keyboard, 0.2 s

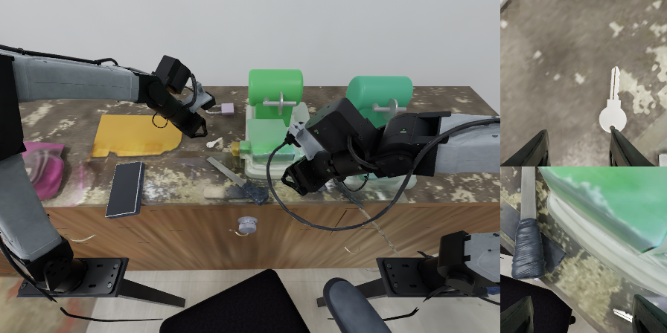R 107 422 285, -42 82 38, 75 7 66, 66. L -158 478 486, 32 88 35, 71 2 -70, 40. Camera 535, 0 81 58, 100 0 0

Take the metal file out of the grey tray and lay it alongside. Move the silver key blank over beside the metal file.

R> a21 f12 s4 i2 q1 j2 x1 L> d6 f5 s1 e1 x1
